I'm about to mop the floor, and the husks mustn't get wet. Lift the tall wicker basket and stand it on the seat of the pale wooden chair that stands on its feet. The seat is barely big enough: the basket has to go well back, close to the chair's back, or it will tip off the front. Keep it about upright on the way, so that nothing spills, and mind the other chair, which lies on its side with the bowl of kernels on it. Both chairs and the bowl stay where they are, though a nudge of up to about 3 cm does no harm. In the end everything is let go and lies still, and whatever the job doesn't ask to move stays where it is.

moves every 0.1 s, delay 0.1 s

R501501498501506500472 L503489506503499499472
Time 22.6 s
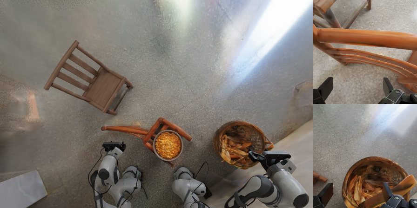C583 R643767212502588547600499498088e563765113 L412840216500590544600501498088e429791067

R503503497503512500472 L505477512505498498472
R504504495504517499474 L509464519508497496474
R503505492505520499484 L512455523510496494484
R501504491505518499494 L514456523509496494494
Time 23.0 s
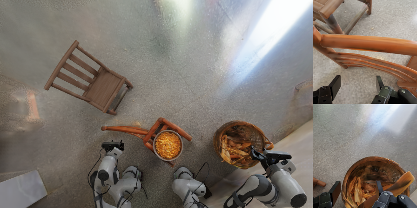C583 R644767213507588547599499487063e561765111 L412836218500587549600500499063e429791067

R500504490506519498500 L516456525509496494500
R501505490506520498500 L517455527509496493500
R500506490505518498500 L517459526508496493500
R500506490505519498500 L517458527508496492500
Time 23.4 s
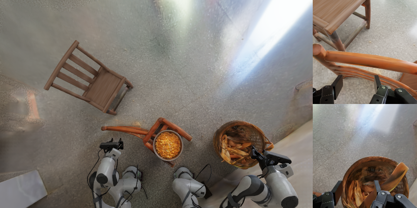C583 R646768211517585549595499469060e557766105 L415824224502582557600496502059e428790068

R501506490505520497500 L516458527508496492500
R502506490504519497500 L515462525507497492500
R502506490505521496500 L514466523506498493500
R503506489505522496500 L513470520505498493500
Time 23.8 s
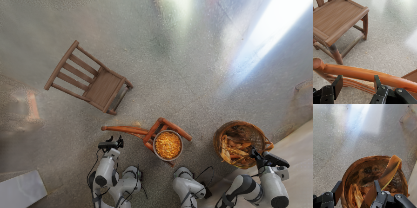C583 R647769210527583549588500452060e552767101 L417813229504577564599491505059e428788070

R502506490504518496500 L512477517504498494500
R502506489504520496500 L510484513503499496500
R504506488505522495500 L509489509501499497500
R505506487505526494500 L508492507501499497500
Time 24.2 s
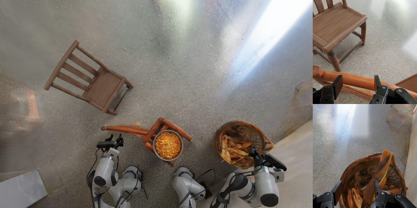C583 R648771208538581546577500436060e547768099 L418808232506575566599488505059e427786072

R505507487505527494500 L508493506501499497500
R502506489503520495500 L508493506501500497500
R503505489503519495500 L508493506501500497500
R504504488503520495500 L506494506
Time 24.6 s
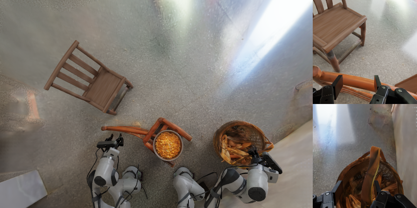C583 R649773206550577538560500420060e541769099 L419807232506574567599487505059e427786072

R505504487503521494500 L504496505
R504504488503520494500 L502498503
R504503490502517494500
R503502491502514495500
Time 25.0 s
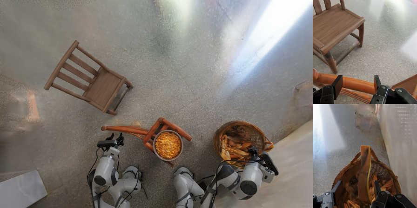C583 R650774204559575530544501410060e537769100 L421806234507574567599485505059e426785073

R503500492501510496500
R502499493501506497500
R502498494501504497500
R502498494500503497500
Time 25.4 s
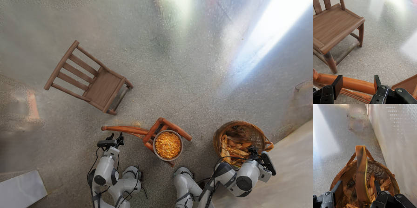C583 R651775204563573525537501407060e534769102 L421806234507574567599485505059e426784073

R501498494500502497500
R500499496
R499499497
R499499498
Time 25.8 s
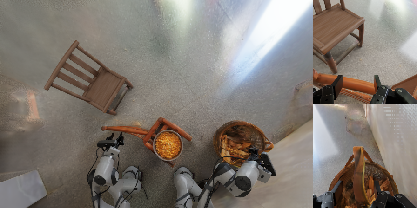C583 R651774202565572524535500406060e533769102 L421806234507574567599485505059e426784073

hold
hold
hold
hold
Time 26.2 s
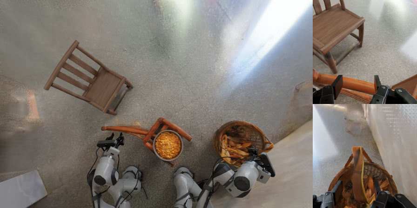C583 R651774202565572524535500406060e533769101 L421806234507574567599485505059e426785073

hold
L499502499
L499502499
L499502499
R506506503 L499502499
R511511505 L499502499
R517517507 L499502499
R521520508 L499502499
R521519508
R519517508
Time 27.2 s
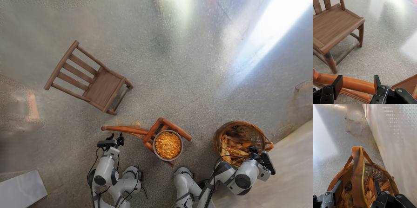C583 R654779204565572524535500406060e534769103 L421806234507574567599485505059e426785073

R514513506
R511509505
R507505503
R505502501
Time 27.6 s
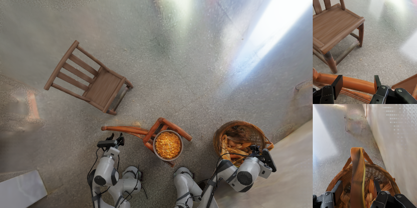C583 R658783206565572524535500406060e536767105 L421806234508574567599485505059e426785073

R504500500
R503500500
R503500500
R503500500
R502500500500500500460
R502500501500500500460
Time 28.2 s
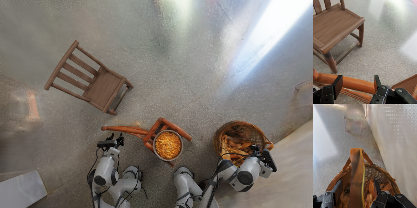C583 R659783205565572524535500406058e536767105 L421806234508574567599485505059e426785073

R501500501500500501460
R500500502500500501460
R500499502500500500462
R499499502500499500472
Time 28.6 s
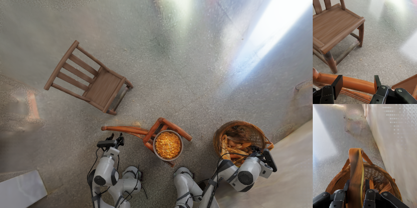C583 R659783205565572524535500406026e536767105 L420806234508574567599485506059e426785073

R499499501500500500476
R499499501500500500476
R499499501500500500476
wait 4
R499497501
R499495501
R499488501
R499481501
R500471501
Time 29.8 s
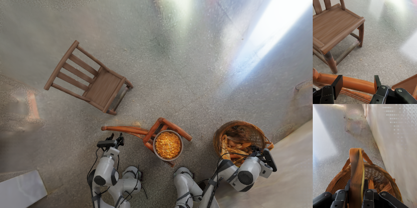C583 R659783206565572524535500406024e537767105 L420806234507574567599485505059e426785073

R500461501
R501455501
R501449500502498498490
R502452500503497497490
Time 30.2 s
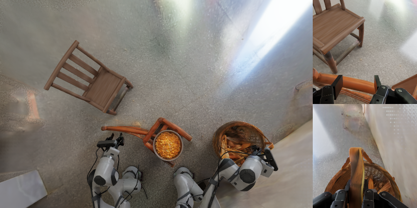C583 R659782206563575521533498406024e538766107 L420806234507574567599485505059e426785073

R502456501504497496490
R502462501503496496490
R502465501503496496490
R502467500503496496490
